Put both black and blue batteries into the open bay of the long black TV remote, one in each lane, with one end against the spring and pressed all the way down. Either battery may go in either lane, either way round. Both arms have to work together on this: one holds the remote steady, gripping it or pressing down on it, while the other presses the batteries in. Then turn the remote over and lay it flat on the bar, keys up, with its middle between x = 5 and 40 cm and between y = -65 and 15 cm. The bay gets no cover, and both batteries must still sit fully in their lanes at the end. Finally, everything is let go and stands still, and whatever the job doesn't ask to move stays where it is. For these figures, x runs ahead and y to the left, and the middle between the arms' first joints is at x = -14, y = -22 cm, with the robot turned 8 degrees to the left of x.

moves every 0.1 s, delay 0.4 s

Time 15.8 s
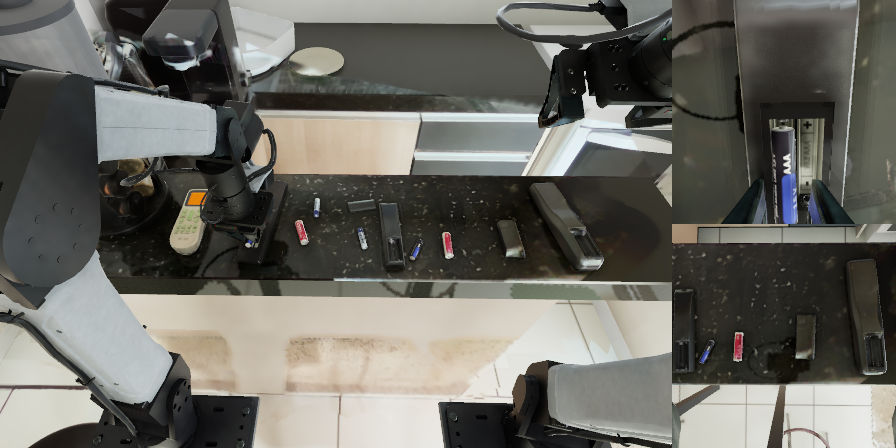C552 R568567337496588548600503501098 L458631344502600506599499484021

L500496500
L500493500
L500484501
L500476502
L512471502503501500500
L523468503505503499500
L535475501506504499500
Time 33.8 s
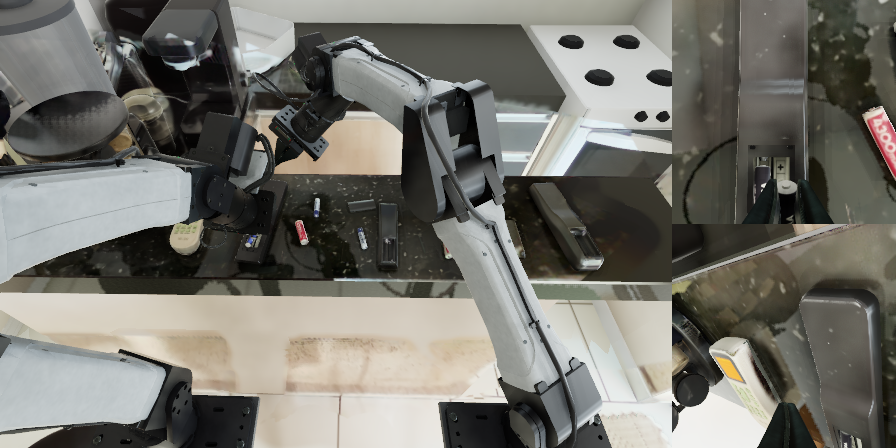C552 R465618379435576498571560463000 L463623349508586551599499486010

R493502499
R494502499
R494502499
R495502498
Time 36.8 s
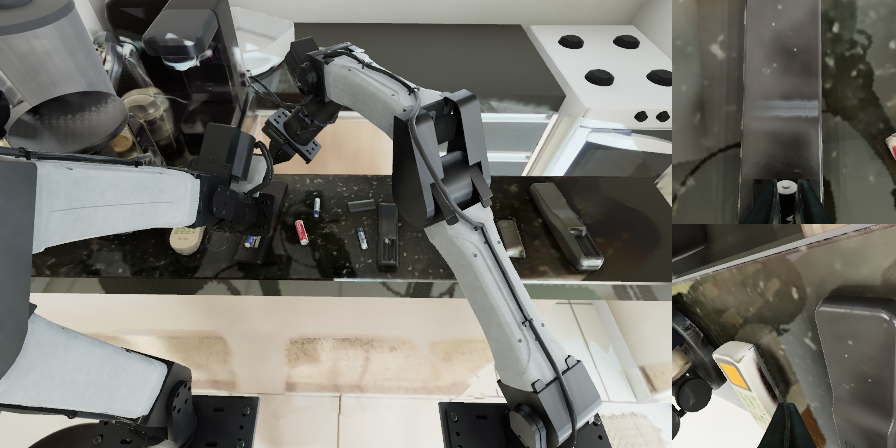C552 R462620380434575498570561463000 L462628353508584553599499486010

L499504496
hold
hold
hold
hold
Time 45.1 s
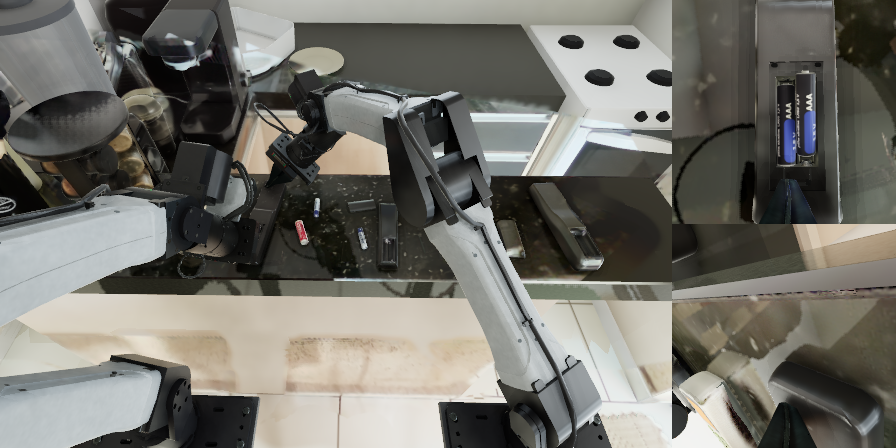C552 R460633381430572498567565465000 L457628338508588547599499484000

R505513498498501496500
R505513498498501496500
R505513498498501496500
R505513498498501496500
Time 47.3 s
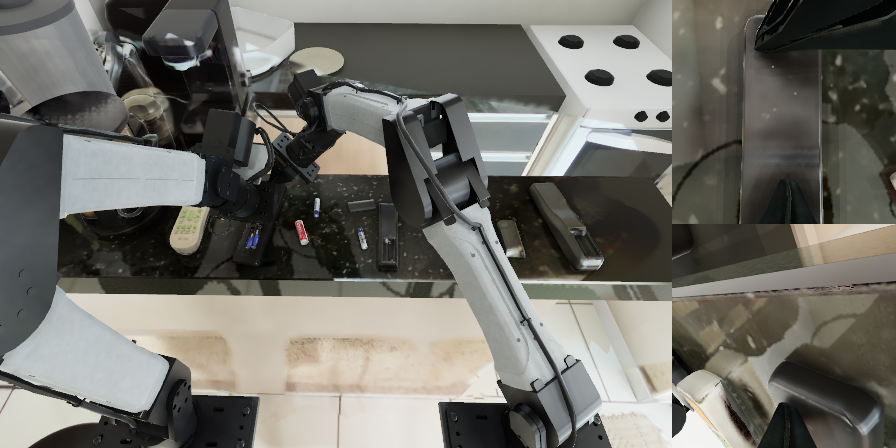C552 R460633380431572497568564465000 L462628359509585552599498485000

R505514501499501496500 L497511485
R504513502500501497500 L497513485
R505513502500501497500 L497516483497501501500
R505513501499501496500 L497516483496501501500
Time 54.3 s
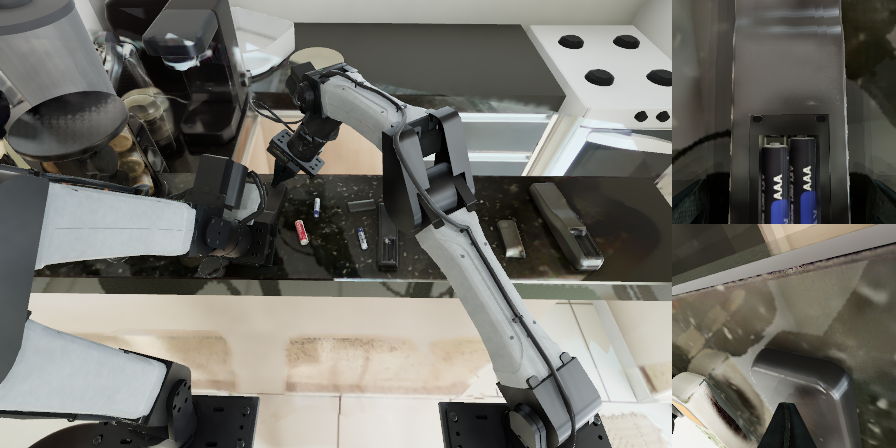C552 R463630379439579493574554460000 L459637345509587549599499484071

R501508499
R501510499
R501510499
R501510499
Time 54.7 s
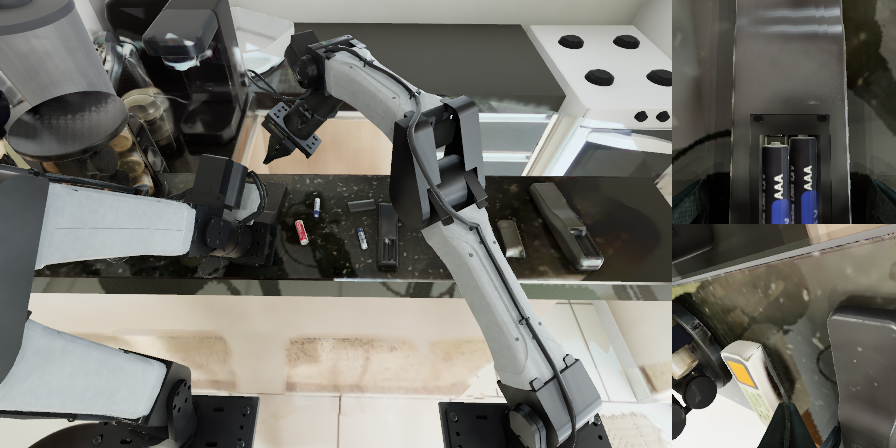C552 R462617381433574498570562465000 L459637345509587549599499484071

R501510499
R501510499
R500509499
R501509499
R500508500
R500505500
hold
R500497501
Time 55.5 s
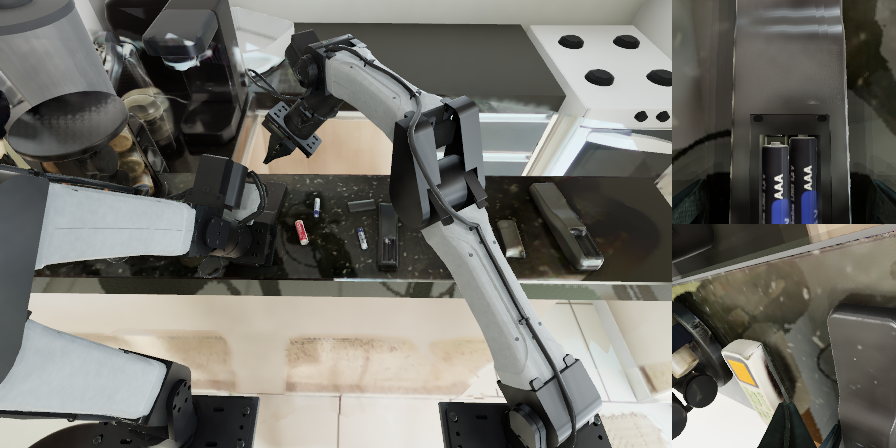C552 R462618381433574498570562464000 L459637345509587549599499484071

R500495501
R500495501
R500495501
R500496501
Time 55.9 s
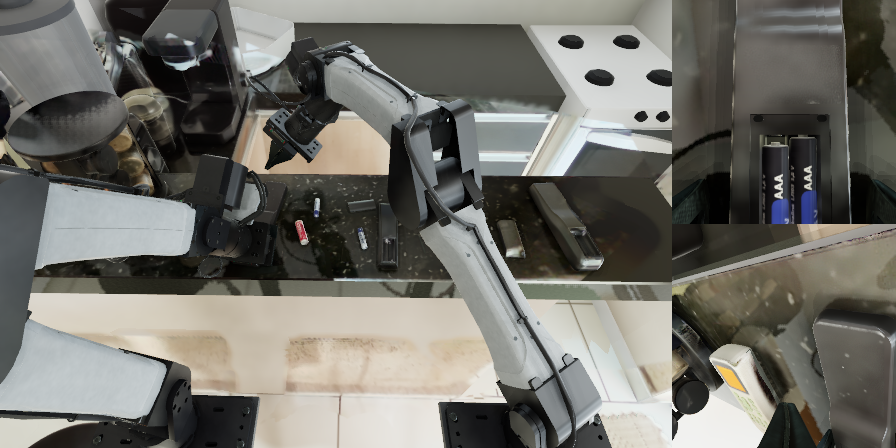C552 R462620381434575496571560463000 L459637345509587549599499484071

R500496501
R500496501
R500496501
R511492498501500501540 L500500500500500500460
R523487496501500501540 L500500500500500500460
R535480492501501501540 L500500500500500500460
R538470493504500503540 L500500500500501500460
R538467491505499505540 L500500500500501500460
R523475492505498504526 L500500500500500500460
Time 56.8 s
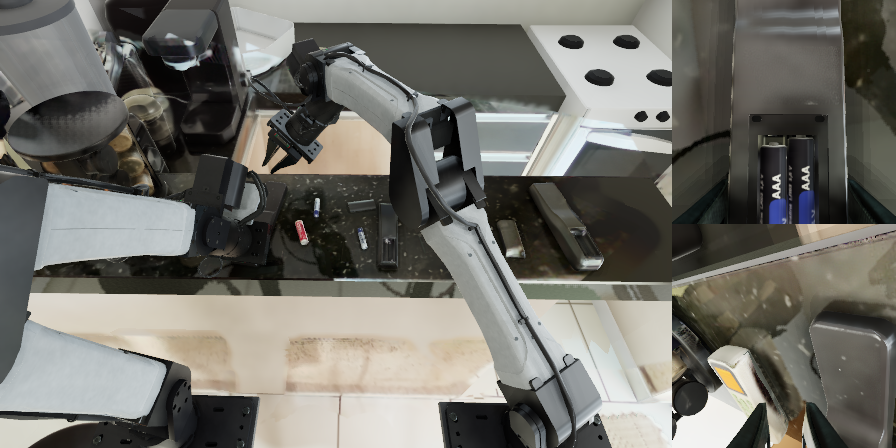C552 R464621380435576496571559462028 L459637345509587549599499484049

R521477490506501508511
R522476487508505511500
R520478484505505510500
R518473486505508512500 L500497500
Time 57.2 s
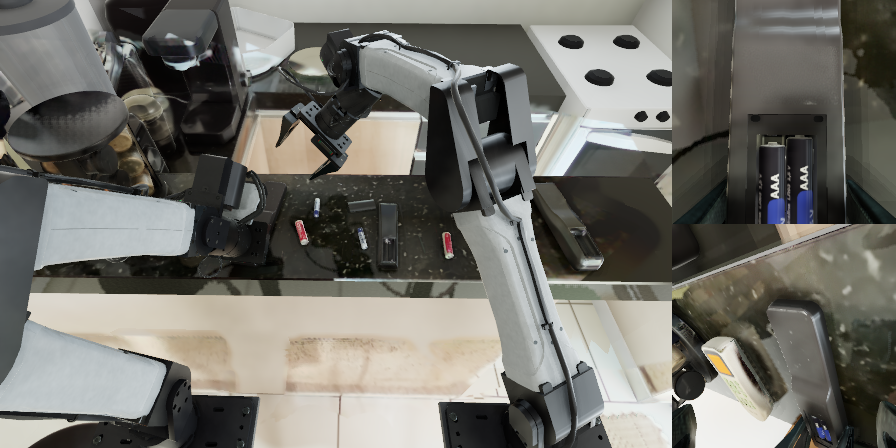C552 R477615380434575499569560460087 L459637345509587549599499484048

R514474487506510515500 L500493500
R515477483504512516500 L500483501
R516477482502514517500 L501474503
R516478483502514517500 L504461509502500497490
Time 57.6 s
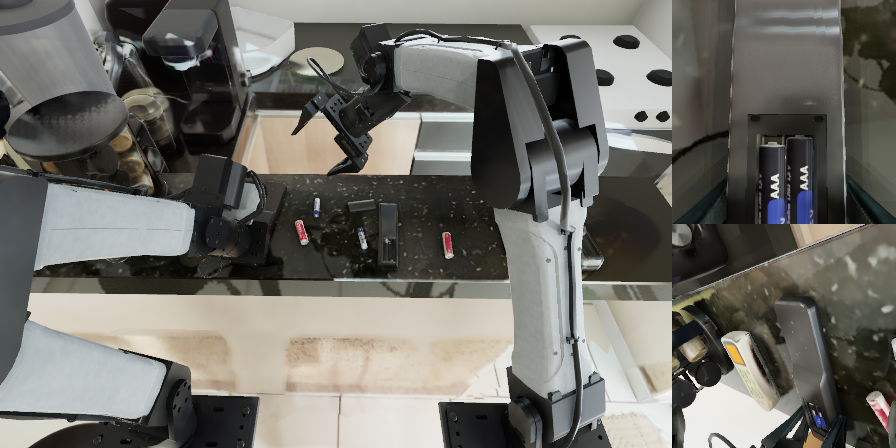C552 R485609379427568511560571463094 L459637345509587549599499484048

R515481483501513517500 L508450516504499494490
R510489485497509513500 L509454521506499493490
R511491485497510513500 L515459523505498487490
R513487487501511514500 L519466519501496481490
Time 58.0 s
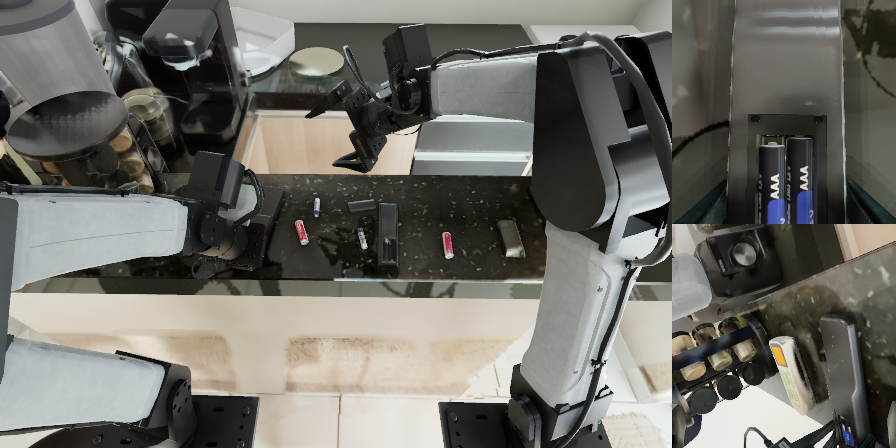C552 R490600378420551531542585468094 L458634341508589544599499484048

R517484486502513516500 L523468520499496476490
R519483488502515516500 L526469521498495474490
R516490490499513514500 L528472519496496473490
R513496493497511511500 L529473517495496472490
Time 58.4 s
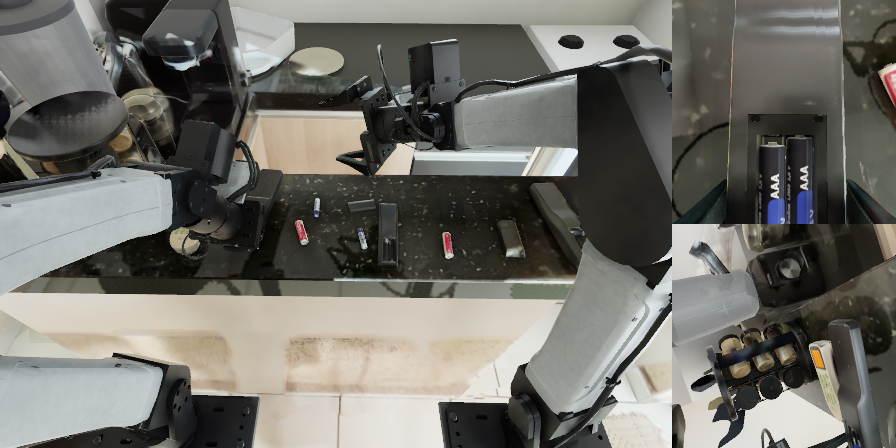C552 R495594376417535543524592470094 L459624343513589545599493486048

R509501496496508507500 L528473517495496472490
R506503497496505503500 L528472517495496471490
R504503498498503501500 L528471517495496471490
R503501498 L528470517495496471490
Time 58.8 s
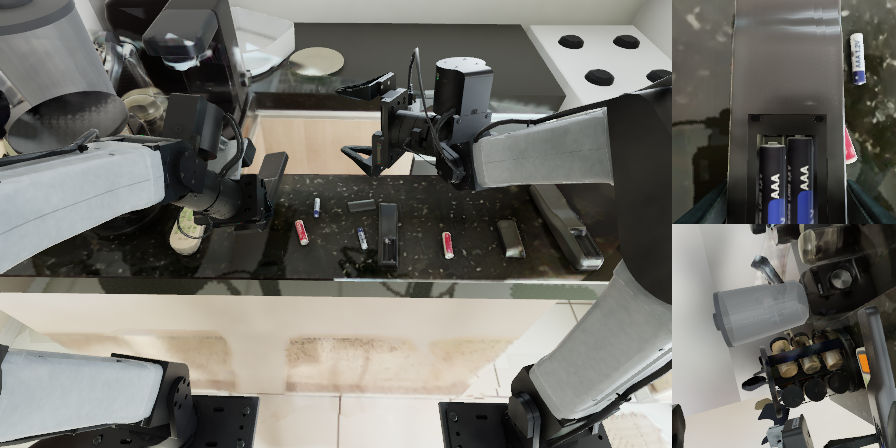C552 R500586373418517555504597476094 L464618348530585543595470493048

R503502498 L528469518495496471490
R503502497 L528468518495496471490
R502501498 L528468517495496471490
L527468516494496471490
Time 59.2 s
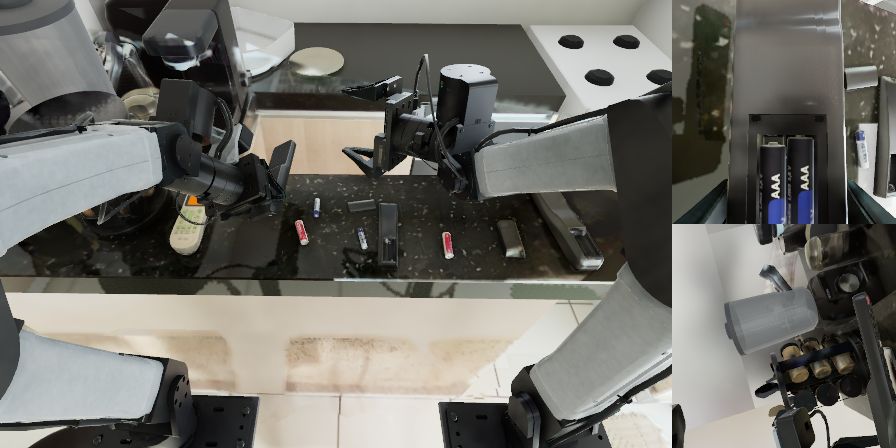C552 R501586373420516558499596473094 L471613351548578541585447501048

L526469515493497471490
L525471514492497472490
L524472513491497472490
L524474510490497472490
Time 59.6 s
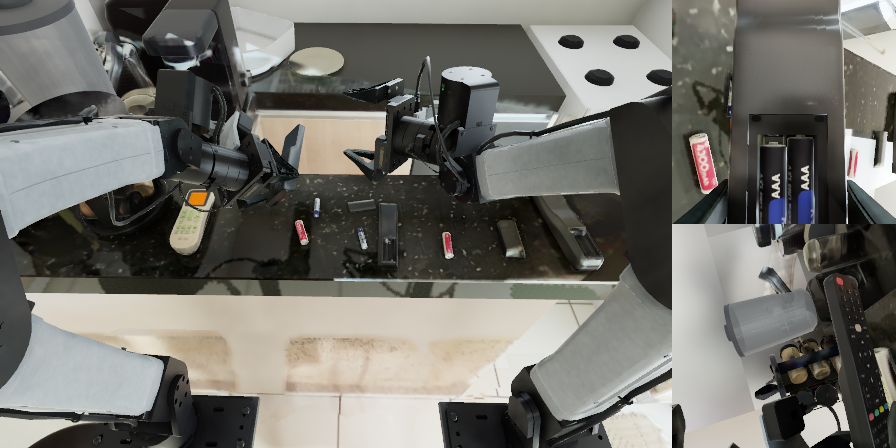C552 R502586373421516559499596473094 L478608355564564542568427509048

L525478507488498472490
L523486502486499474490
L519494499486501480490
L518497498486501483490
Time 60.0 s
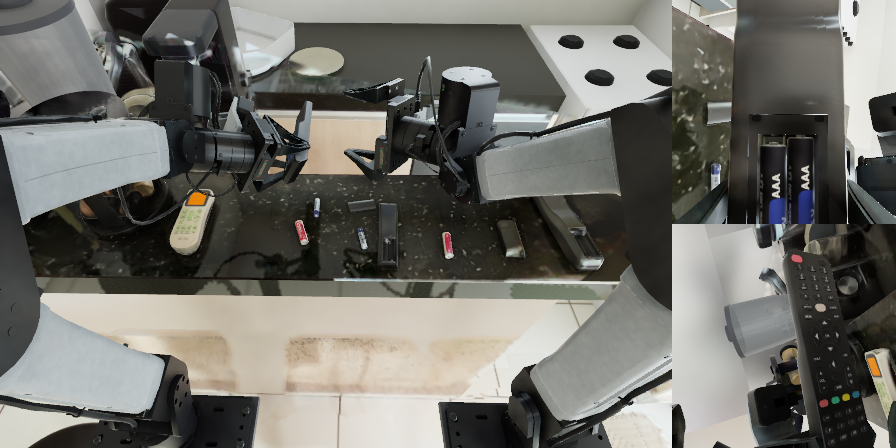C552 R502586373421516559499596473094 L484599361576546546546412512048

L517495499489501485490
L516495499491501487490
L514497499491502488490
L512499500492502490490
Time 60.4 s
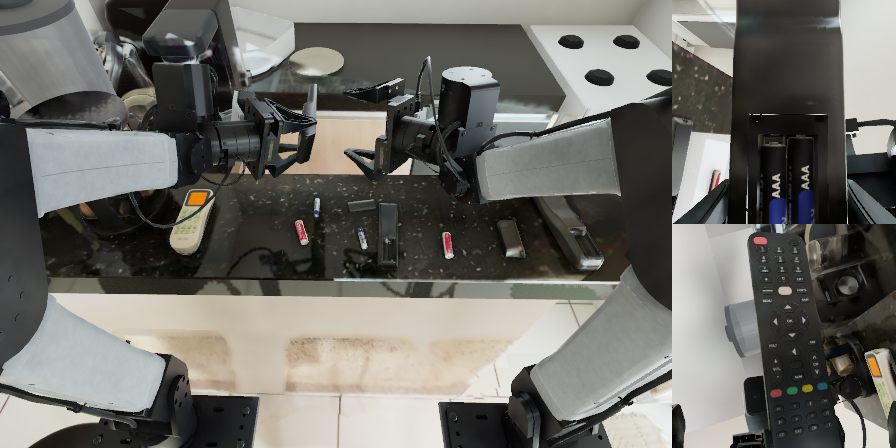C552 R502586373421516559499596473094 L489593365582529549523404518048

L512500500493502491490
L512499500494502491490
L512499500494502492490
L509501499495502494490
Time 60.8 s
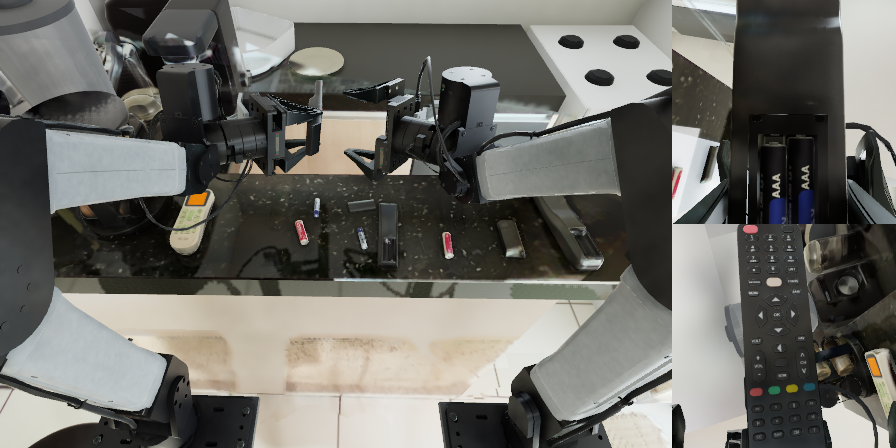C552 R502586373421516559499596473094 L492590366585520549510403522048

L508503499496502497490
L507503499497502498490
L506503499498502499490
L506503499
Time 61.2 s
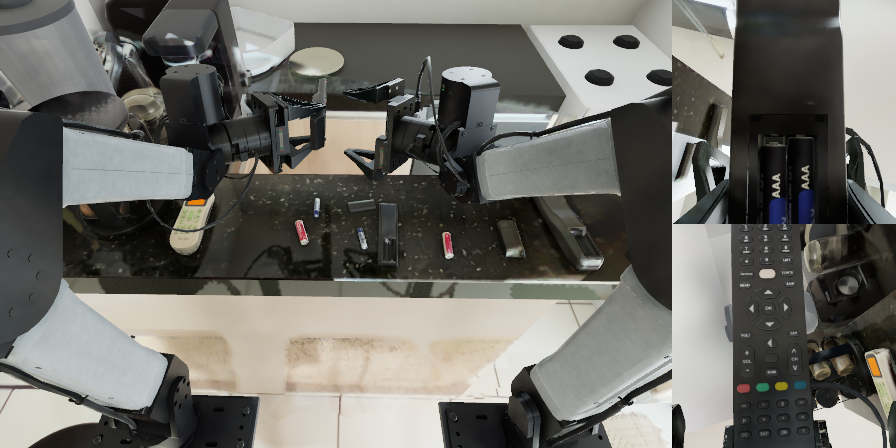C552 R502586373421516559499596473094 L494589366586514549502403525048

L506503499
L505502499
L503500500
hold
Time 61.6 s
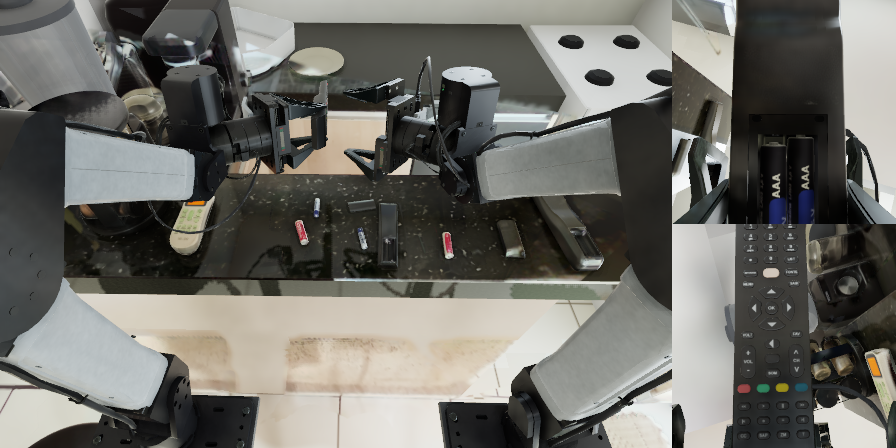C552 R502586373421516559499596473094 L494589366586514549500404528048

hold
L501498500
L501498500
hold
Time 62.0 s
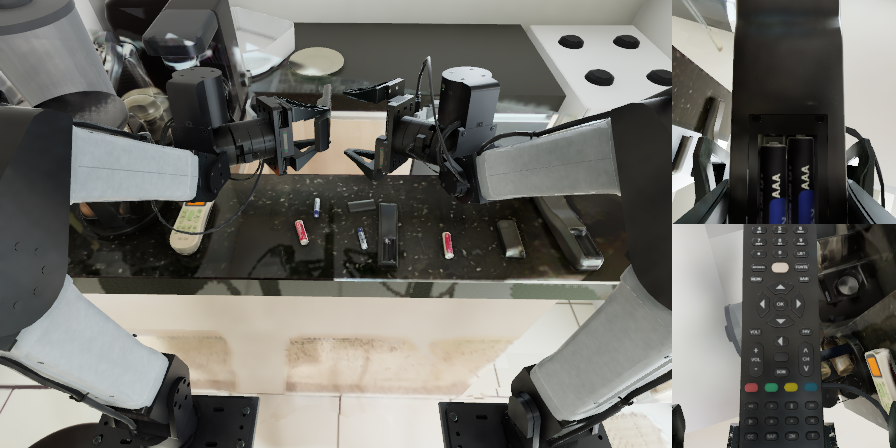C552 R502586373421516559499596473094 L495590366586514548500404529048

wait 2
R497500503
R493501506
R487501511
R481502516
R478503519
R478505516
R483504513
R485504512
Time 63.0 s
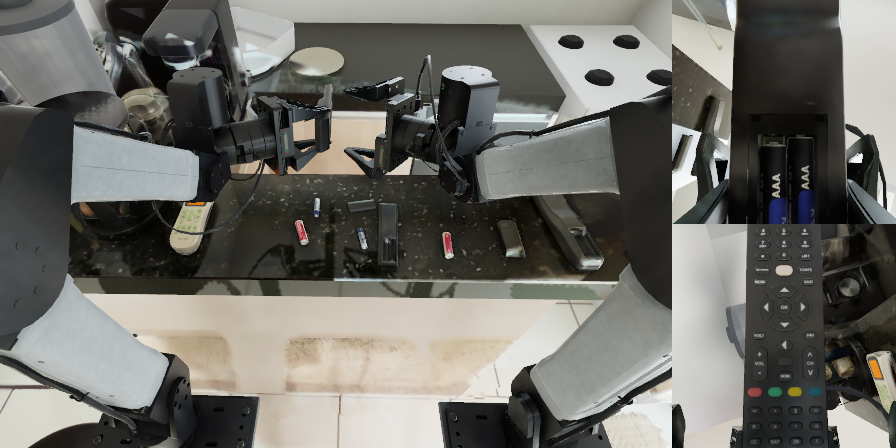C552 R502586374421515560499597474094 L496590366587514548500404529048

R485503511
R484503511
R484504511
R487504509
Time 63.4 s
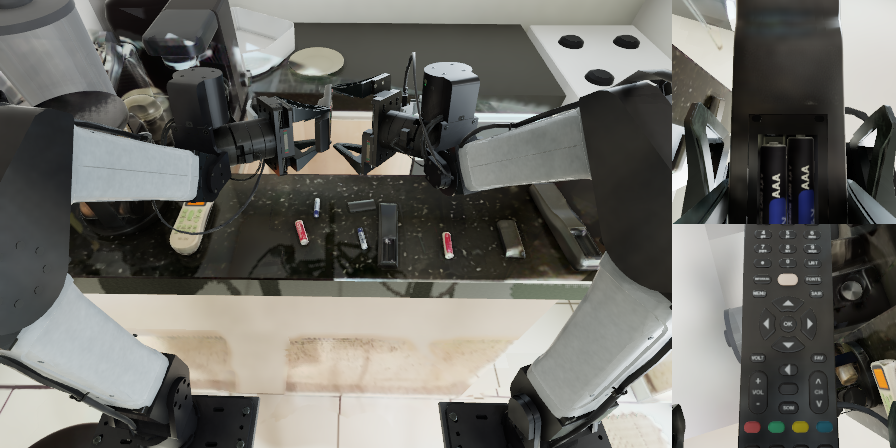C552 R497587377421516560499597474094 L496590366587514548500404529048

R487504508
R486504509
R487504508
R489504506
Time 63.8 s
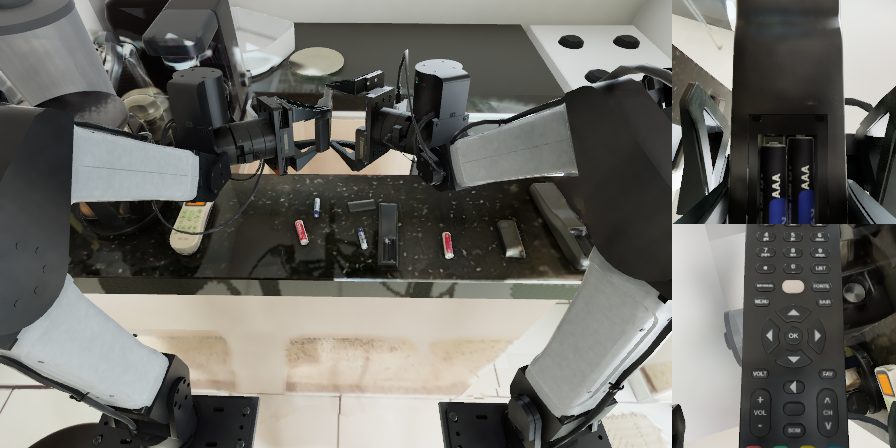C552 R495587379422515560499597474094 L496590366587514548500404529048

R490504505
R490503505
R490503505
R490503504
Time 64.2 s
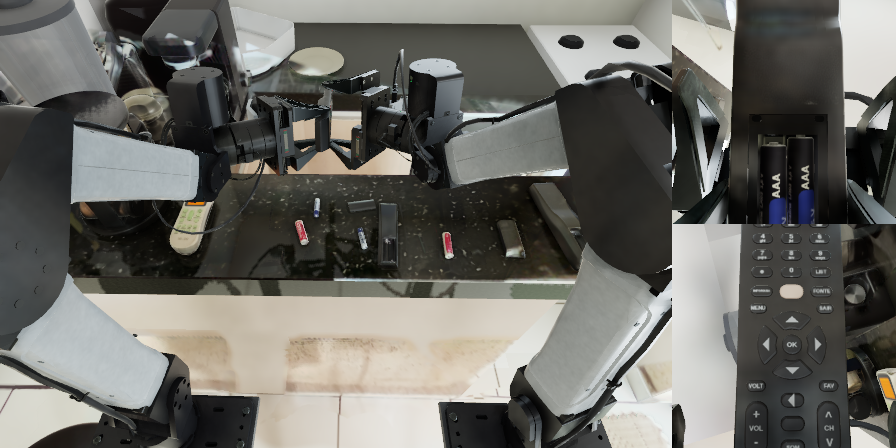C552 R494587380422516560499597474094 L496590366587514548500404529048

R493503503
R496502502
R499500502
hold
hold
